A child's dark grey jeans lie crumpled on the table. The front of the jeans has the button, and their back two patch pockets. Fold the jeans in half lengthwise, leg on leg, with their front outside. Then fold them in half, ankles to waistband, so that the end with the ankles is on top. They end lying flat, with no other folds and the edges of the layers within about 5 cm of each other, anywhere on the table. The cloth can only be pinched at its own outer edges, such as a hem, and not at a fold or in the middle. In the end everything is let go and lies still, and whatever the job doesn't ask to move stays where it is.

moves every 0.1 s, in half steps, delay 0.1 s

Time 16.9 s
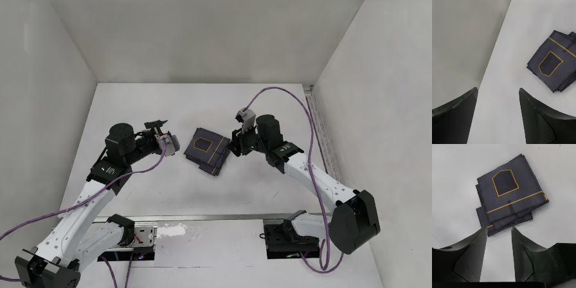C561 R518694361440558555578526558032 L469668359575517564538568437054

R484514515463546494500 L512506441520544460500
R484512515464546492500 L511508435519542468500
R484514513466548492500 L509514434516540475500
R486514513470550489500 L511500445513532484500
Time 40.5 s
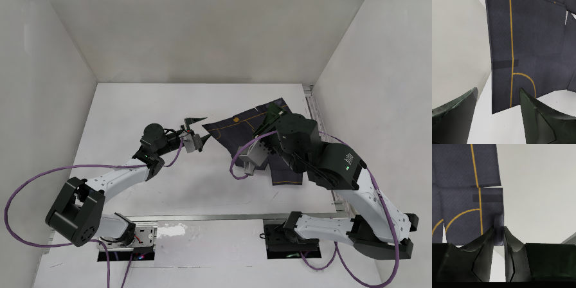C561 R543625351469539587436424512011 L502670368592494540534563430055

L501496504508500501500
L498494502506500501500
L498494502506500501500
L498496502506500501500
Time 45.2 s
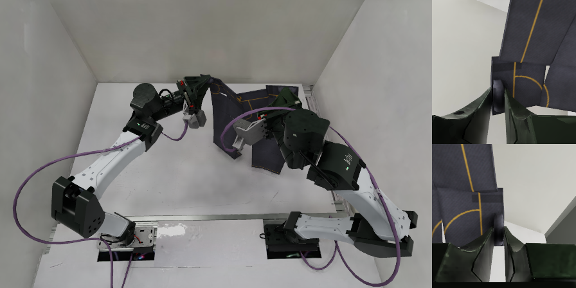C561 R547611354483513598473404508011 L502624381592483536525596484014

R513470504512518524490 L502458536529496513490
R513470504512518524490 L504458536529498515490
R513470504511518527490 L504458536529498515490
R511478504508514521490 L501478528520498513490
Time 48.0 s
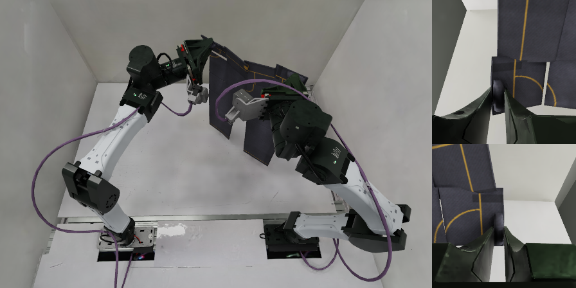C561 R549602356499498600499400498011 L503604390593483532512598517014

L499496496
L499496496
L500496498
L500496498
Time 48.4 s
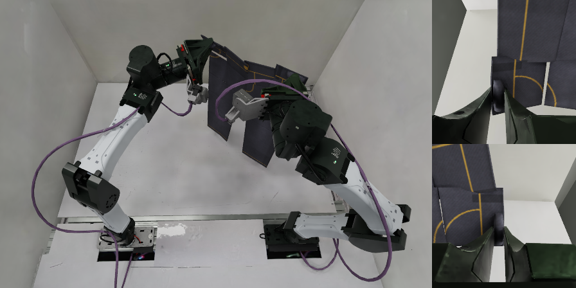C561 R549602356499498600499400498011 L503604390593483532512598517014

L500496498
L500496498
L500496498
hold
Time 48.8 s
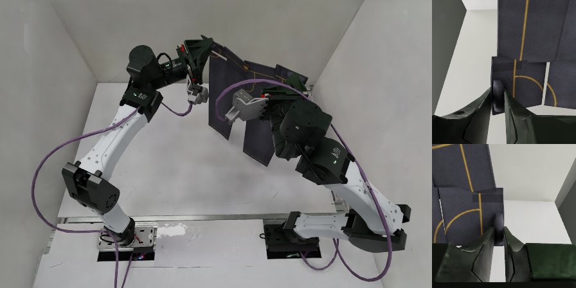C561 R549602356499498600499400498011 L503604390593483532512598517014

L500496498
hold
L500496498
hold
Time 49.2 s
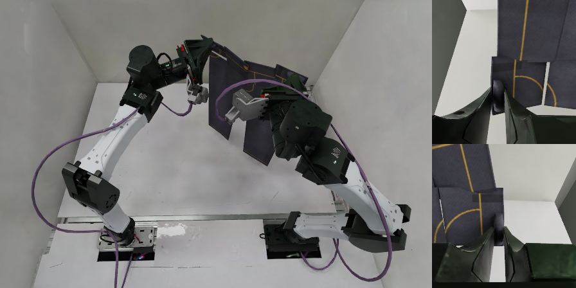C561 R549602356499498600499400498011 L503604390593483532512598517014

hold
hold
hold
hold
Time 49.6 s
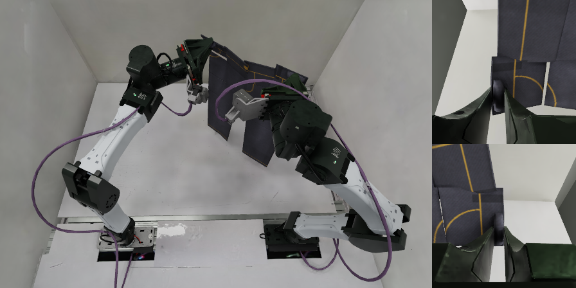C561 R549602356499498600499400498011 L503604390593482532513598517014

hold
hold
hold
hold
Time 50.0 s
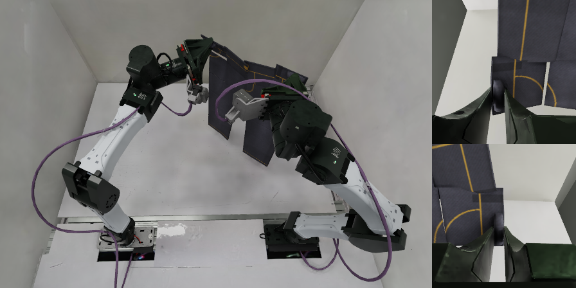C561 R549602356499498600499400498011 L503604390593482532513598517014

hold
hold
hold
hold
hold
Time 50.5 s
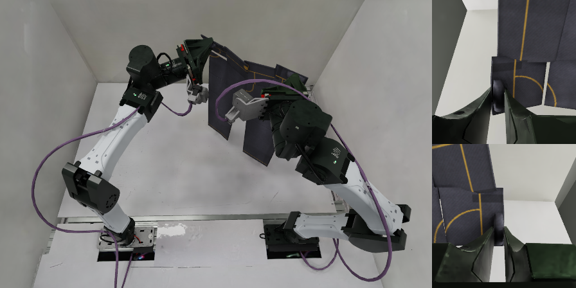C561 R549602356499498600499400498011 L503604390593482532513598517014

hold
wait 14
R514504520 L513502518
R527506540 L527506538
R540508556 L540510558
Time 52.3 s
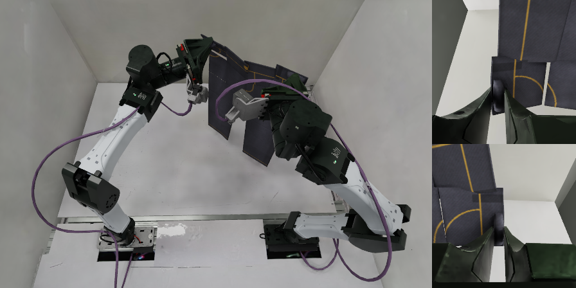C561 R551603358501499600499400499011 L503601390593480532514597520014

R539508564 L550534581
R529504564500490500490 L556552592490498504490
R523502565500488502490 L556552592488496504490
R501510542500486502490 L535556561489496506490
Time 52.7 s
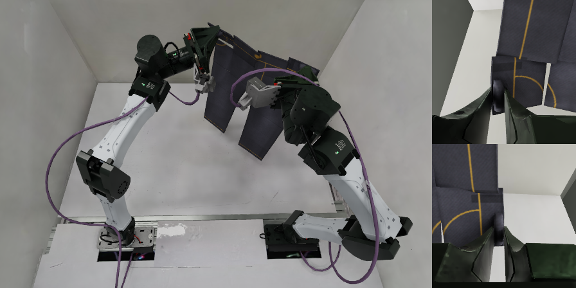C561 R561604367505499600499400499011 L510600400593478530515596522014

R481520519500486502490 L516560532489496506490
R466540502500486502490 L500580510489496506490
R470552493502490502490 L496596501491498506490
R482554487507494505490 L495594493
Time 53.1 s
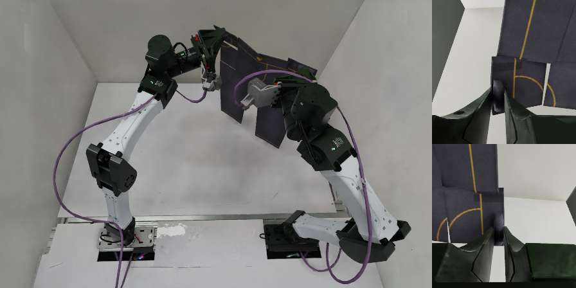C561 R559612369501504600496400504011 L512610403593482532513598516014

R489548486510498509490 L492580487
R502542498512500510490 L497570496
R512538510514502510490 L505566507506498499490
R526526532512502510490 L521554529506498499490
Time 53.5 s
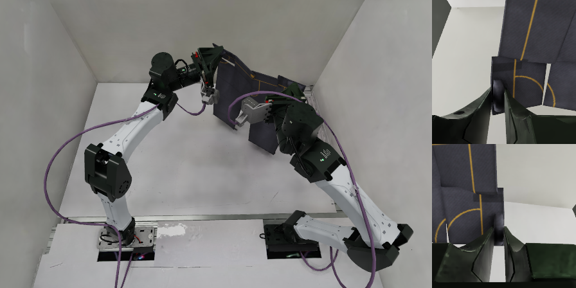C561 R557624368499505600495400505011 L512621402593483532513598516014

R535514549512500510490 L532552547
R541494560512498510490 L544556570
R534488567510494509490 L550556583
R524490573507490507490 L552544580
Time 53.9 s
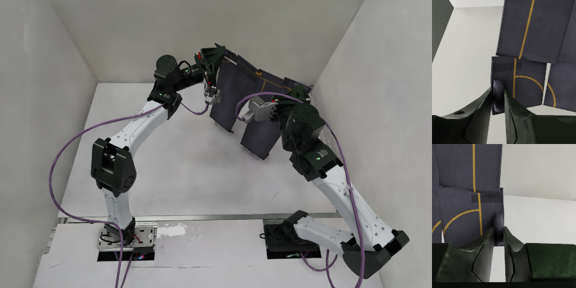C561 R566628374504503600498400503011 L515624408593480531515597519013

R521490576507488505490 L549534577496496503490
R506504550505488507490 L533556553493496505490
R493516521506488509490 L518590534489496508490
R482530501506490511490 L505622517484496513490
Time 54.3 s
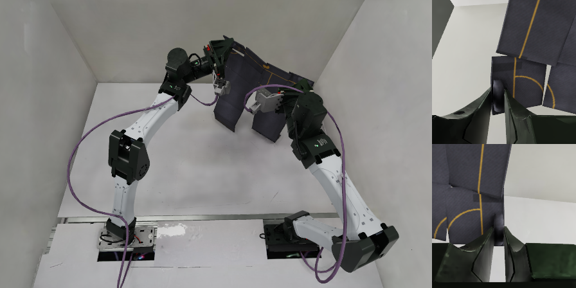C561 R570634383503507600499400507011 L521626415593479531515597520013

R483550495502492512490 L504634510482498513490
R485554492500494512490 L498618500486498513490
R486542490504496513490 L496584488491498510490
R488522492506496513490 L495548485499498506490
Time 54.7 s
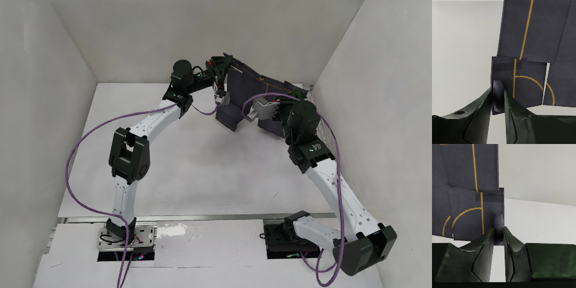C561 R569645382501513599501401513011 L521645417594488533510599509013

R486508486508498511490 L490528475503498504490
R485498484510498511490 L485518470505498503490
R483496483510498509490 L483520468503500504490
R489498484508500509490 L487520472
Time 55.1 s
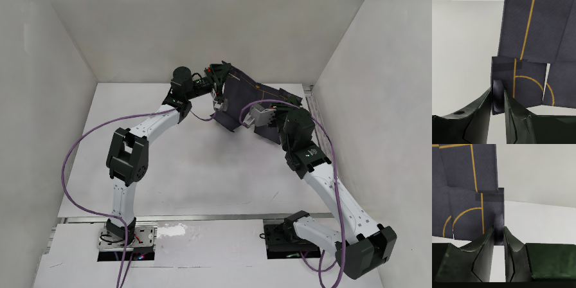C561 R566650379498514599504401514011 L519648414594489534509599508013

R494496487507502507490 L488520478
R497492492507504507490 L491522483
R497494492507502505490 L491524483501500506490
R497494492507502505490 L491524483
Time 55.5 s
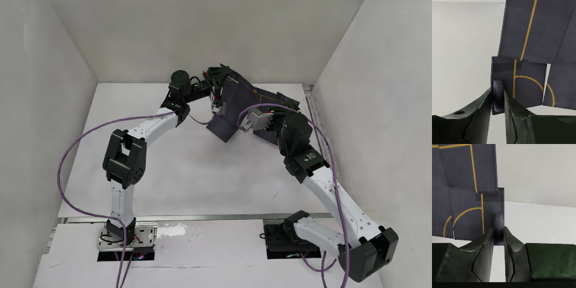C561 R565651378499514599505401514011 L519649412594489534509599508013

R494498489507502505490 L488524480499500506490
R494496489507502505490 L488524480
R495490493507502505490 L491520483
R500486498507502505490 L492518489
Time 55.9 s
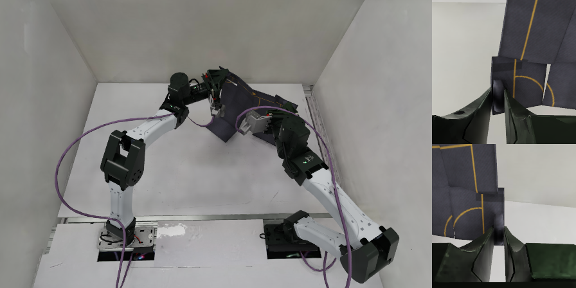C561 R564653376499515599505401515011 L518651411594490534508599507013

R502486500507502505490 L494516491
R502484500507502505490 L495518493
R502484500507502505490 L495518493
R502484500507502505490 L495518493
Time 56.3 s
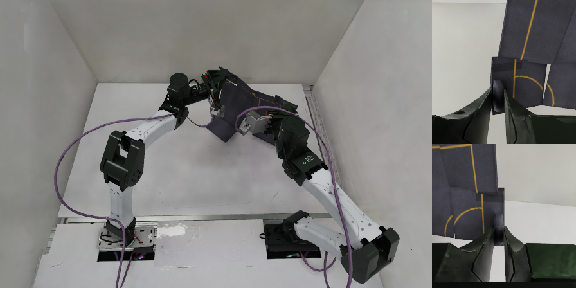C561 R564653376499514599506401514011 L518651410594491534507599507013

R500486500507500505490 L495516493
R500486500507500503490 L497508496
R500490500
R498496500
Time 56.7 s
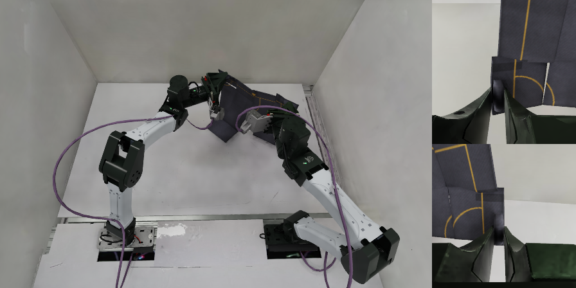C561 R564651376499511599508401511011 L517653410594492534506600508013

hold
R498504502
R500506502
R500506502
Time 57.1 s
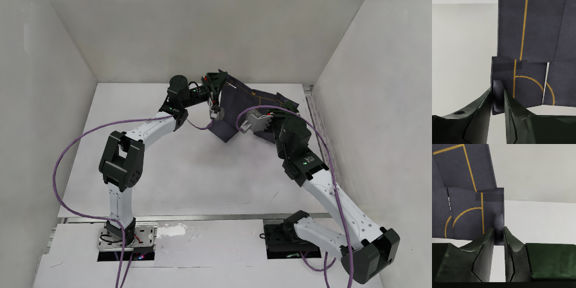C561 R564651376499511599508401511011 L517653410594492534506600508013

R500506502
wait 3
R509490517 L511488516
R520478533504500497490 L522474533502500498490
R531466550505500495490 L533464549503500495490
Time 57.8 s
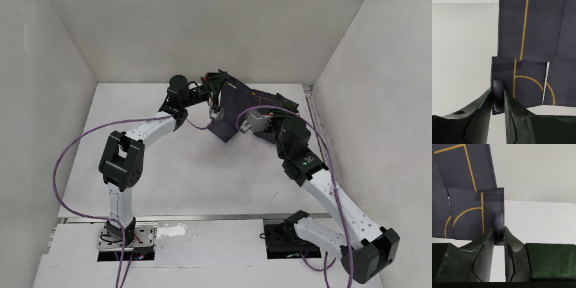C561 R566652378501513599507401512011 L518647411594489533508599511013

R536446557509498494490 L543470562504500497490
R532428557512494496490 L548502569496500501490
R527420554514492498490 L550524571488500502490
R518414546513492496490 L546514559488500502490
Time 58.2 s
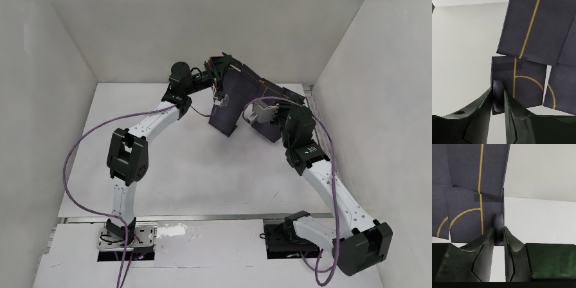C561 R572647386503511599506401510011 L522638419593483532511598518013

R512410536513492496490 L542498548490500502490
R507404529515492493490 L537484538494500499490
R510404523513494492490 L535474537495500497490
R503448508507496495490 L524518522488498502490
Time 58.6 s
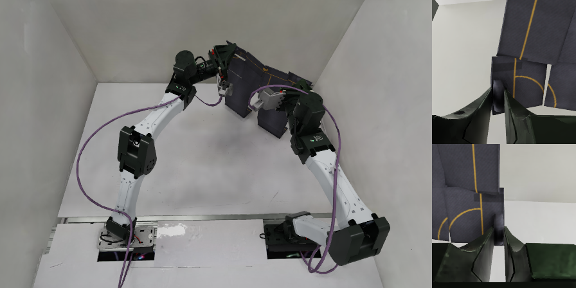C561 R574635391501503600504400503011 L524627423593478531514596525013

R495494493499496496490 L514568512481498505490
R486536480492498499490 L506612501471498511490
R479556471490498502490 L498608488475498510490
R477556461492498503490 L491568469487498504490
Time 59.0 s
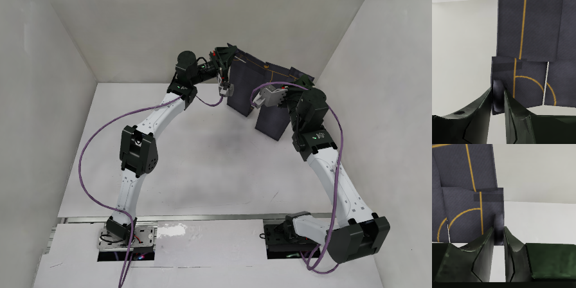C561 R572641389499507600503400507011 L524645424594490533507599511013

R479552459495500507490 L487534458496500501490
R480534451497502509490 L479510447
R475518445499504508490 L474500442504500497490
R472506440501504508490 L471504438
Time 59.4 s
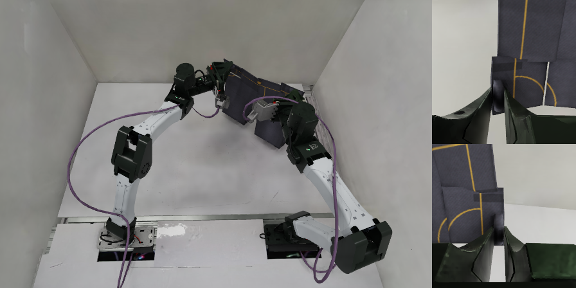C561 R566648382496510599504401510011 L520650416594492534506600508013

R473510438501506508490 L467506437502500498490
R480524441497508507490 L468512443500500500490
R482538444493510507490 L467524449
R486550452489510506490 L471538458496500503490
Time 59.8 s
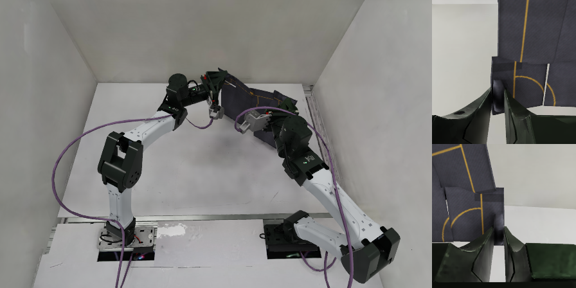C561 R559650374495509599506401509011 L515652406594492534506600507013

R490560455487510508490 L474554464494500503490
R493566459487510508490 L478564467493500505490
R495568460487510508490 L480566467493500505490
R493566461487508508490 L478564465493502505490
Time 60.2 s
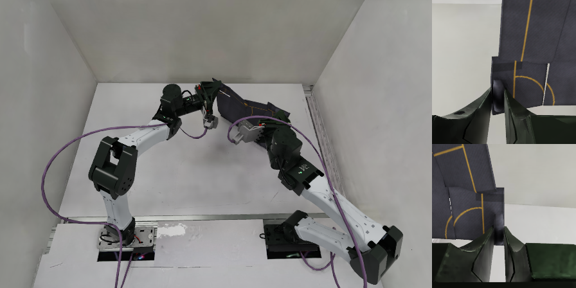C561 R556658368496514599508401514011 L511660401594496535503600503013

R491566461487508508490 L478560465495502505490
R499546470491508508490 L484540476
R499544472491508506490 L488538478498502502490
R502540475493508505490 L490536479498502502490
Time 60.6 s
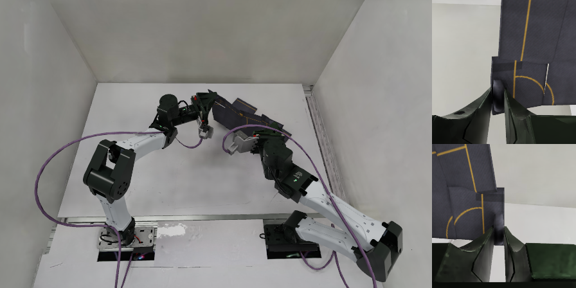C561 R553666364495518598511402518011 L508667397594499535501600500013

R500542474493508505490 L488540476497502505490
R501534480492506503490 L491532483
R503528483494506503490 L494526487496502503490
R506524485494506503490 L496524488
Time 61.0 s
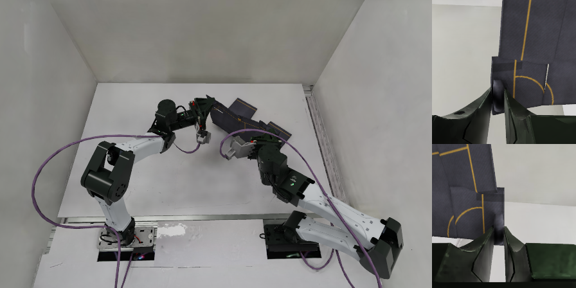C561 R552670361496520598514403520011 L506671394594500535500600499013

R504526485494506501490 L496530487496500503490
R502526486494504501490 L496532487494500503490
R504524487494504501490 L494530489494500503490
R504526487492504501490 L494526491
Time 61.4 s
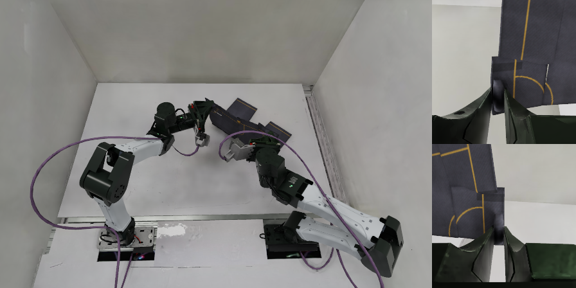C561 R551673359496521598515403521011 L505674392594501535499600497013

R504524485492504501490 L494526491496502503490
R504520487494504501490 L497524494
R507516491496504499490 L499520496
R509514492495506497490 L501516496
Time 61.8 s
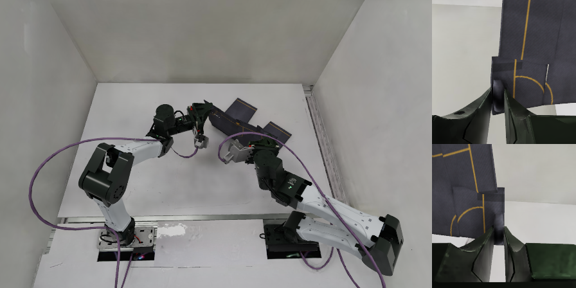C561 R550675358495522597517404523011 L504675392594502535499600497013

R509510494495506497490 L503516495
R509508494496504499490 L501516496
R508508497 L502514498
R506506497 L502512498
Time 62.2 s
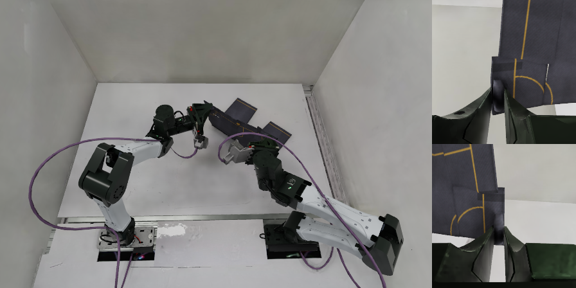C561 R551676358497523597517404524011 L504676391594502534499600496013

R506502497 L502508500
R504500499 L502508500
R502496500 L502508502
R500494500 L500508502
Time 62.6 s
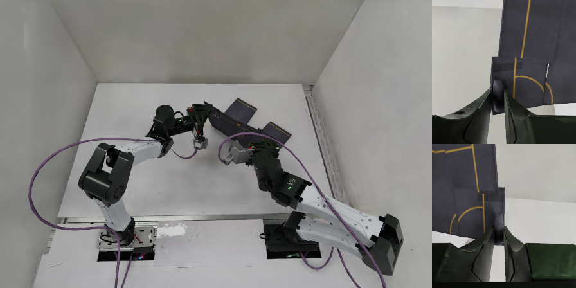C561 R551677357498525597516404525011 L504676391594502534499600496013

R500494500 L500506502
R500494500 L500506502
R498494500 L502506502
R498494502 L500506502
R498494502 L500506502
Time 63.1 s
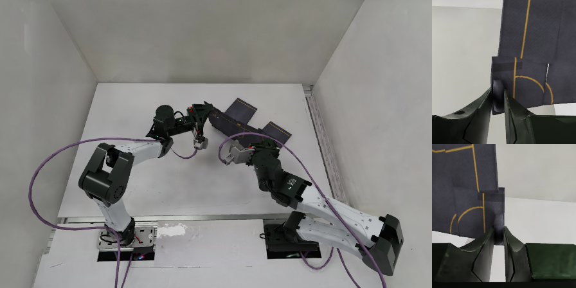C561 R551677357498525597516404525011 L504676391594503534499600496013

R498494502 L500506502
R498494500 L500506502
R498494500 L500506502
R498494500 L500504502
R498496502
R498496502
R498496502
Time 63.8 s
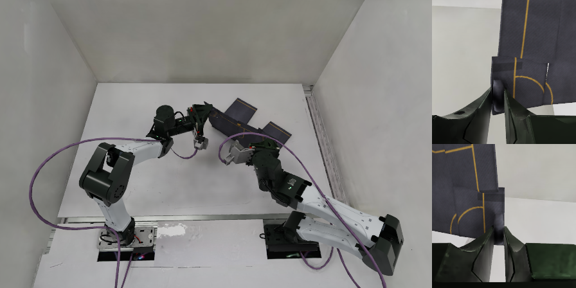C561 R551676357498524597516404524011 L504677391594503534498600496013

R498496500
hold
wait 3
R492520489496500503490 L494518489496500503490
R484538478493500505490 L486536478493500505490
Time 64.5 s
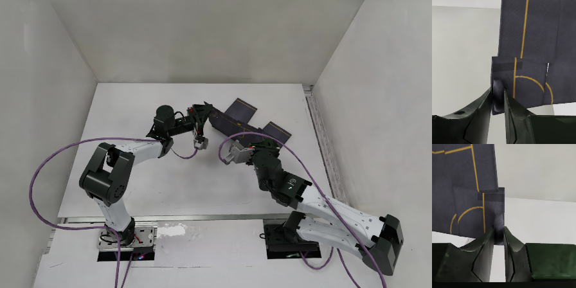C561 R551676357498524597517404524011 L504677391594503534498600496013

R479558469489500508490 L478554467489500508490
R480576465485502507490 L473556462489500508490
R487590462480506503490 L473544460493500507490
R493600459478506502490 L473532460497500507490
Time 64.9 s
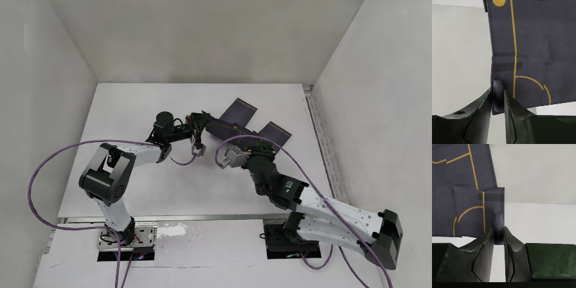C561 R544681352492527596524407528011 L500691386593512534492599485013

R495602456478506500490 L475524458499502504490
R499600456480508501490 L475524458499502504490
R507580466483508497490 L483508468
R509576468485508496490 L483506470502502502490
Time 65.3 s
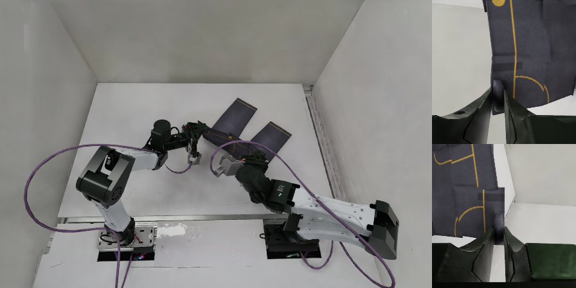C561 R540689347491534594527410535011 L497698381593517534489597480013

R511570472487508496490 L485500472504502501490
R511568470487508496490 L485502470502502502490
R514560475491506493490 L488496478
R519554479490506491490 L493492481
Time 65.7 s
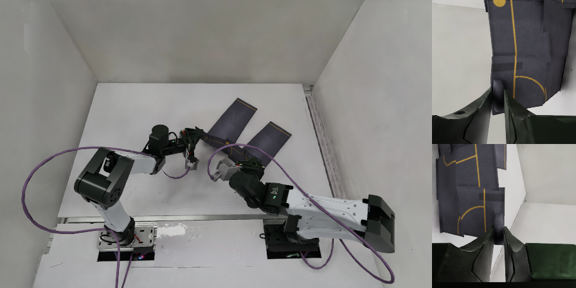C561 R538695344490538592531413539011 L494702378592520534487597478013

R521550480492506491490 L493492483504502499490
R519550481492506491490 L493494481
R519550481492504489490 L491494481
R521548482494506489490 L491492483504504499490
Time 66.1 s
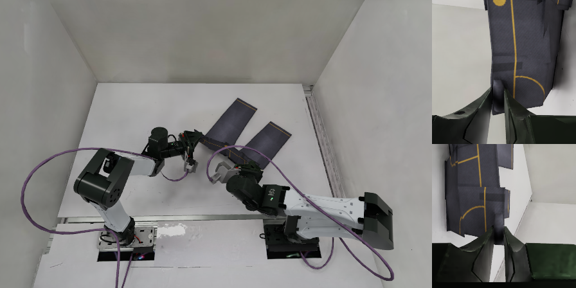C561 R537697343490540591533415541011 L494704376592521533486596477013

R521546482494504489490 L491492483
R521546482494504489490 L493490485504504499490
R524542486496504487490 L497488484
R527536489496506487490 L500484488
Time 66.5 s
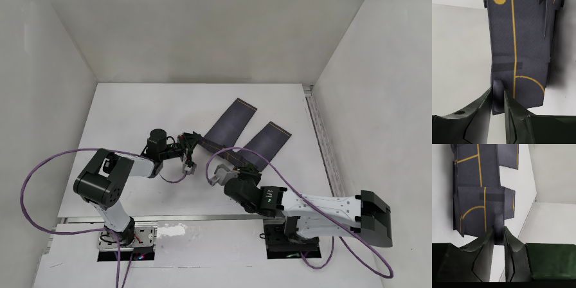C561 R536700341489541590534416542011 L492706375592522533485596476013

R529534491497504484490 L500480490506502497490
R529530493497504484490 L500482490
R529528493497504484490 L500482490
R527528493497504484490 L501480492
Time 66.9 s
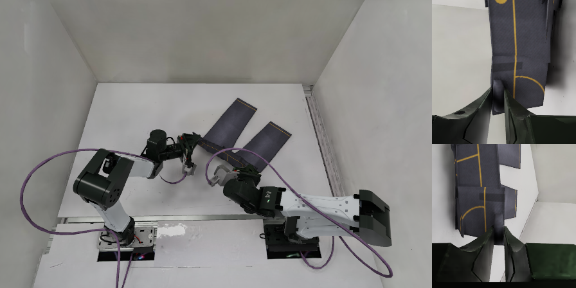C561 R536701341489542590534416543011 L492706375592522533485596476013

R525524494498504486490 L501480494
R517516495498502490490 L501486496
R510508496 L501496496
L502504498
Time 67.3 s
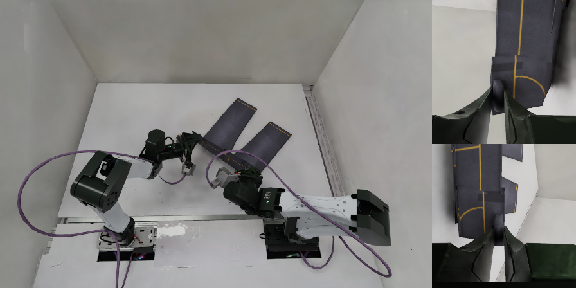C561 R540704340493543590529415543011 L492703374592520533486597479013

L502504498
hold
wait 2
R487508482498500502508 L492518487494500503508
R474516464 L484534474491500506500
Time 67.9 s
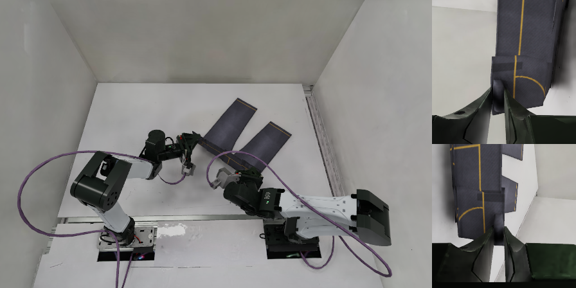C561 R539705338493543590529415543011 L492704373592521533486597478013

R463528449495500505500 L476544466487500508528
R461532448493504507500 L474544464486502511527
R462526454492508513500 L472526466491500508521
R462526456491510518500 L470518465493500505500
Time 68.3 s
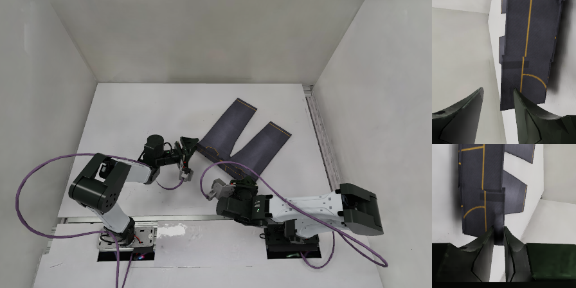C561 R533712330491547588527416548012 L488709368592525531483595474040

R466534457489508518500 L469514459494500503500
R469538461489508518500 L469510461
R475528474490506516500 L477510471
R476528478490506514500 L480510475
